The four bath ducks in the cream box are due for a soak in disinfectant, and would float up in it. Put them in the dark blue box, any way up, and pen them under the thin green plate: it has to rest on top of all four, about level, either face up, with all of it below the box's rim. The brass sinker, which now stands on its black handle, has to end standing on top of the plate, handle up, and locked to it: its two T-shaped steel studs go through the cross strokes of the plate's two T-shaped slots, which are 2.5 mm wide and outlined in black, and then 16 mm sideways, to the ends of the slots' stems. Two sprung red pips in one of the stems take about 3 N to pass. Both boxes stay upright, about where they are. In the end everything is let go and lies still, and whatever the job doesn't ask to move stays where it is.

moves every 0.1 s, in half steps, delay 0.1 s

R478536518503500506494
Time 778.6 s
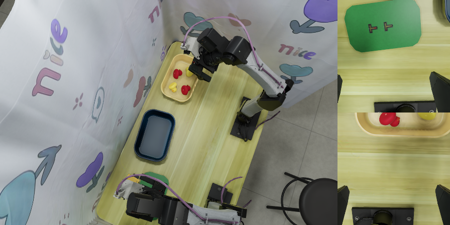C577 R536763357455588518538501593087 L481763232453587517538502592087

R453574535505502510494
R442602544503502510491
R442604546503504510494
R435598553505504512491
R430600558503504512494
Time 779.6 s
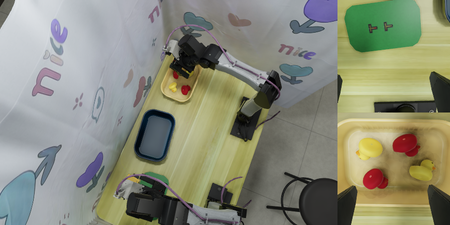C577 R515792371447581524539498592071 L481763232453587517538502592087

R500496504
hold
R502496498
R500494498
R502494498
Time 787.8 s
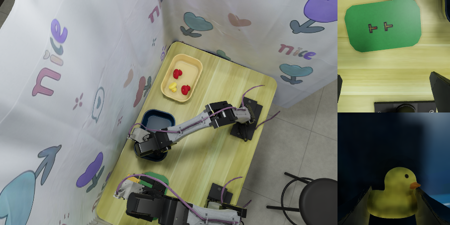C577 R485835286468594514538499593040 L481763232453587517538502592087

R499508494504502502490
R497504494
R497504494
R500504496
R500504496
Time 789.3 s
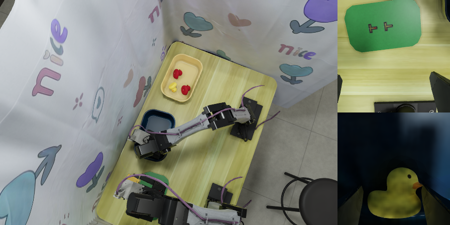C577 R485837286468593516539497592059 L481763232453587517538502592087

R498496498
hold
R490460497
R479422494
R475392493
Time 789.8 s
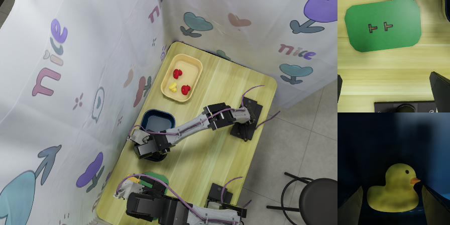C577 R485834286471594517539495592059 L481763232453587517538502592087

R479384494497500508500
R500404520499504506500
R511418543501508508500
R532442593501516508500
R540446637501524514500
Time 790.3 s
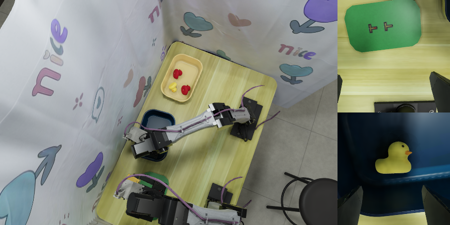C577 R485817288471594518540495592059 L481763232453587517538502592087

R546456674504530516500
R547470678507530513500
R550484670509526509500
R551488666509524507500
R551488666509524507500
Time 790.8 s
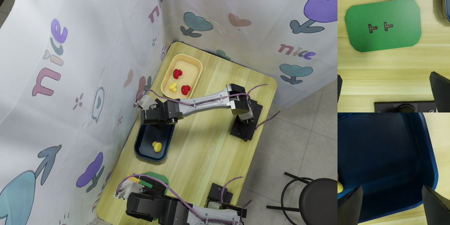C577 R492813318468591526559498580059 L481763232453587517538502592087

R553486665509524509500
R553492661509522509500
R555498657509520507500
R555528645509520505500
R554552633509520505500
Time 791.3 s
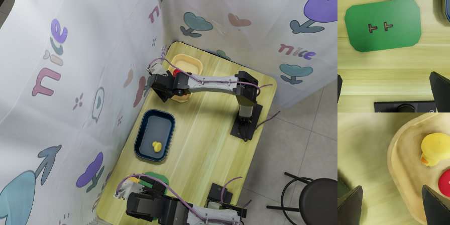C577 R499814356468587539577500564059 L481763232453587517538502592087

R544542580504510500500
R534520535
R517504506
R514504503
R514504503
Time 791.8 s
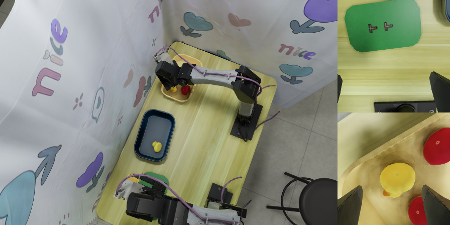C577 R503819365471586543581498559059 L481763232453587517538502592087

R514504503
R510500503
R504492502
R502490500
R500492500
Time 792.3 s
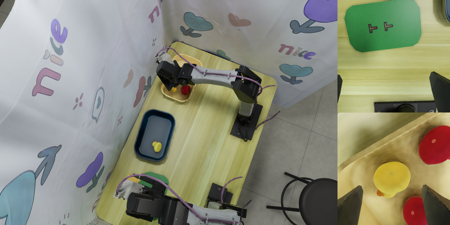C577 R505820366471586542580498560059 L481763232453587517538502592087

R500496500
hold
hold
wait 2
R504528498
R510556495
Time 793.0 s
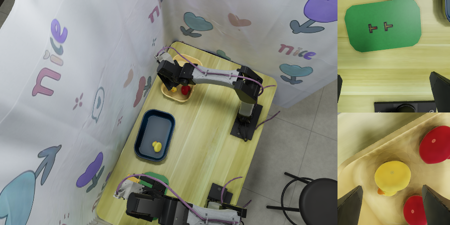C577 R504820366469585542580499561059 L481763232453587517538502592087

R513578493
R512586495
R500574500
R496570500497500492500
R498552500497500492500
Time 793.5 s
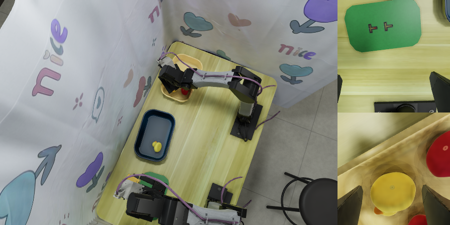C577 R505831366467584543580501561059 L481763232453587517538502592087

R502536498497500492500
R504526498497500492500
R504524498497500492500
R504524498497500492500
R504524498497500494500
R502518498
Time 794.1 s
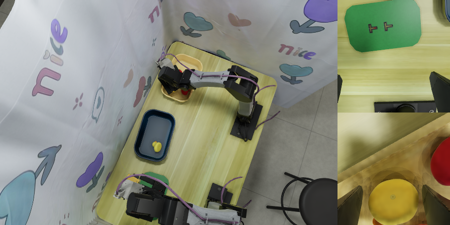C577 R505835366468585542580500561059 L481763232453587517538502592087

R500508500
hold
hold
hold
hold
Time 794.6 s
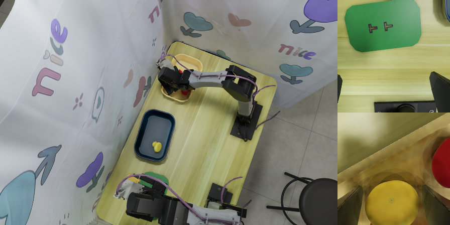C577 R505837366470586542580499561059 L481763232453587517538502592087

hold
R498500500500500500469
R498498500500500500469
R498498500500500500483
R498498500500500500490
R498498500500500500490
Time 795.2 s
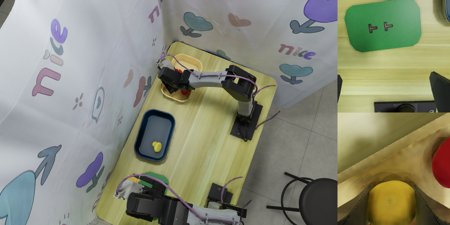C577 R505837366470586542580499561039 L481763232453587517538502592087

R498498500500500500490
R488458505
R481418510
R475384511
R477370510505500510490
R480382478505500512490
R473390449505500514490
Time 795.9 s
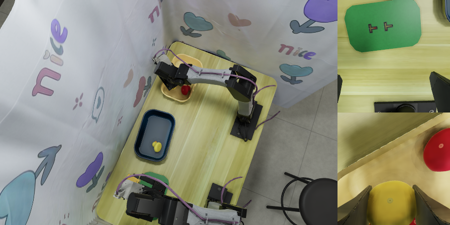C577 R504822366475588540579496561039 L481763232453587517538502592087

R458420404505502514490
R442446369505504514490
R433462356505508512490
R427474359505512512490
R426488365507514509490
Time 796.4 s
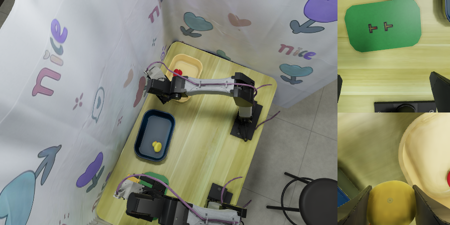C577 R495813343470588538576497565039 L481763232453587517538502592087

R428492365507516507490
R443506393505516510490
R456522420505516514490
R484552461505514510490
R493572489505512508490
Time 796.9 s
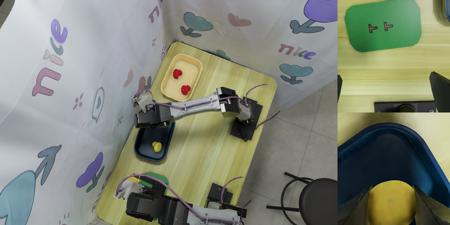C577 R482818316469587539577499563039 L481763232453587517538502592087

R510590503506508501490
R519604506508506495490
R511586505508504495490
R503562506508504495490
R503532506508504499490
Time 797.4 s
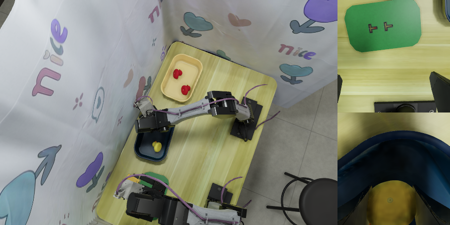C577 R481835316469587540579500562039 L481763232453587517538502592087

R504514504506504499490
R506504503506504501490
R506504503506504499490
R506504503506504499490
R506504503506504499490
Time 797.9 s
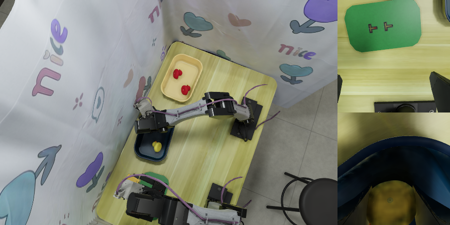C577 R481836316469586540579500561039 L481763232453587517538502592087

R506504503506504499490
R507504505
R508504501
R508504499
R506504497
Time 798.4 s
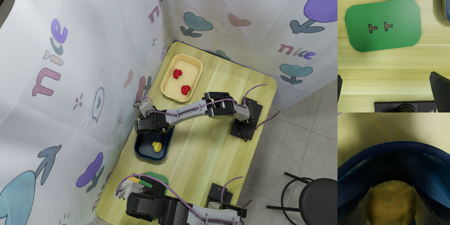C577 R481836318470585543581498559039 L481763232453587517538502592087

R502502496
hold
hold
hold
hold
R500498500500498500521
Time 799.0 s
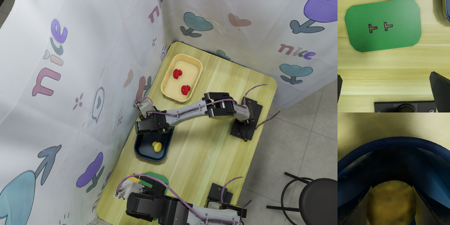C577 R482836317471585543580498560039 L481763232453587517538502592087

R500498500500498500521
R500498500500498500515
hold
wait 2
R488460499
R478420498
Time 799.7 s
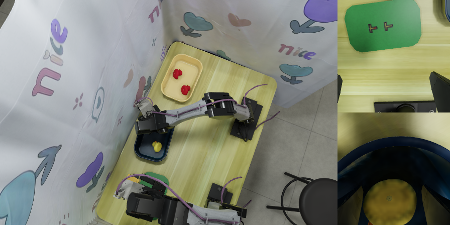C577 R483836318473586544580495560059 L481763232453587517538502592087

R468384497499500506500
R463368496497500512500
R492388521497498510500
R509402543497496512500
R539426586497492510500
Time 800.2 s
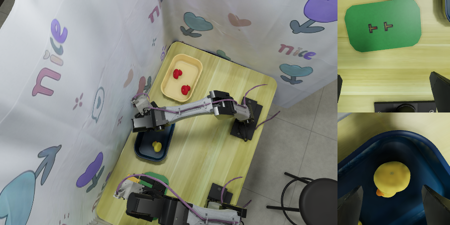C577 R481819318473586544579494561059 L481763232453587517538502592087

R566442630497490508500
R576460653496488504507
R576472651498484500507
R571478641498478500506
R569482638496476500500
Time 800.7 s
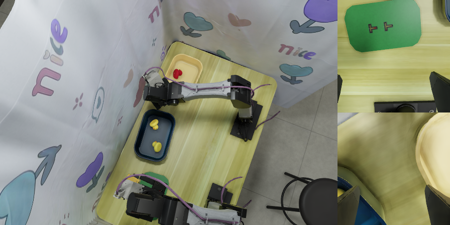C577 R495814348470585543579497562066 L481763232453587517538502592087

R568486634496474502500
R564488632496472502500
R561516620498472502500
R554540613498472504500
R535532565496474504500
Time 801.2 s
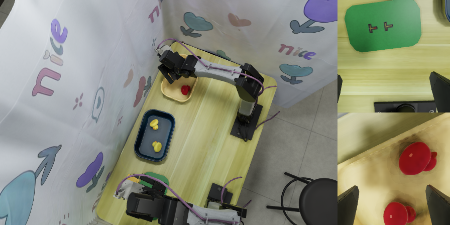C577 R508817376468586540575497566067 L481763232453587517538502592087

R515512525496478502500
R496498498494484505500
R491496495497490506500
R492496497497494506500
R494496499497494506500
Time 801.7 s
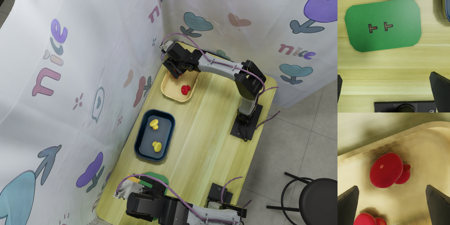C577 R512820381465586537569497572067 L481763232453587517538502592087

R496494500496496504500
R498494502
R500494504
R500494504
R500494502
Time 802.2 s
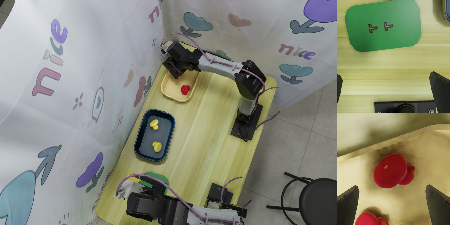C577 R511820381463586535568499574067 L481763232453587517538502592087

R500494502
R498494502
R498494502
R498494502
R498494502
R498496502
R498494502
R498494502
R498494502
R498494502
R498496502
R498496502
R498496500
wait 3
R496500498500480500500
R492500497502460500500
R488502497502444502500
R485504493500434502500
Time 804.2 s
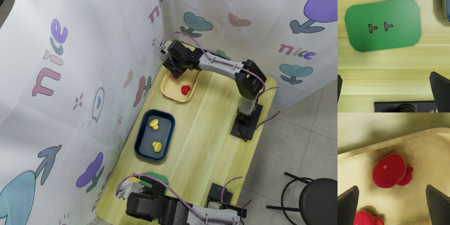C577 R511820381459586530558499581067 L481763232453587517538502592087

R481504492500430502495
R479508490500426502495
R485518488498444498500
R491526487496464496500
R500554484496480496500
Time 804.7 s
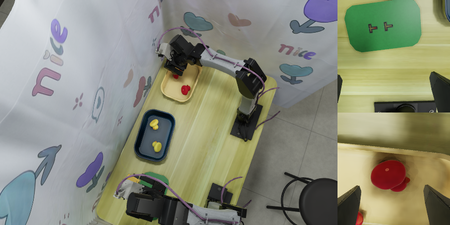C577 R509817381449585516527498596063 L481763232453587517538502592087

R507576485496490496500
R514604482493494495500
R520622478489496489500
R514610482487496489500
R509596487487496489500
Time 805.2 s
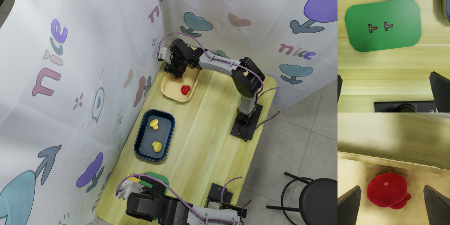C577 R507826382446583516524497597063 L481763232453587517538502592087

R509570487489496491500
R510552483491496491500
R512544483491496493500
R512540483491498493500
R512540483491498493500
R512542483491498493500
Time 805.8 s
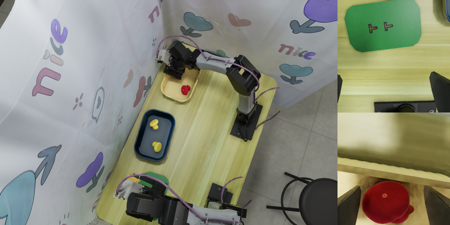C577 R507832382447584515524498597063 L481763232453587517538502592087

R512536485493498493500
R509524489496498496500
R501508494
R500502498
hold
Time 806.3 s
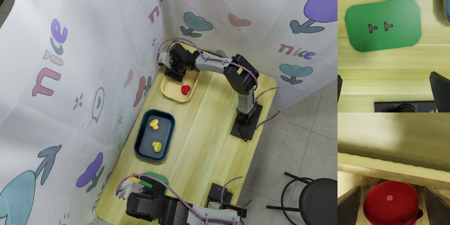C577 R508836380450586512523500597063 L481763232453587517538502592087

hold
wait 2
R500500500500500500469
R500500500500500500469
R500500498500500498482
R500500500500500498490
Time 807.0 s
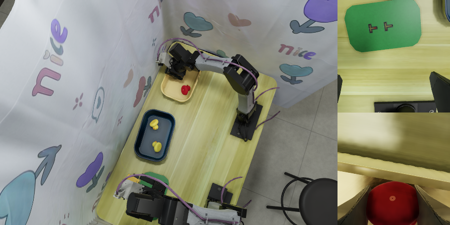C577 R508836380449585511522500597042 L481763232453587517538502592087

R500500500500500500491
R500500500500500500491
R492462505
R483424512
R476388517
R466362526509500511490
R472370497509500511490
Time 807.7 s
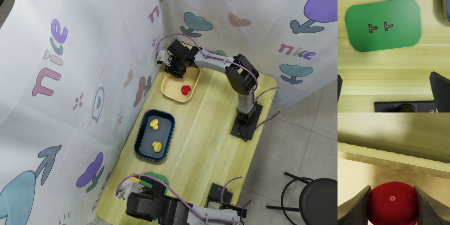C577 R509828380455589507523504597042 L481763232453587517538502592087

R469376473511498513490
R458404426511496513490
R446430387509494513490
R442454363507496509490
R446472363505502506490
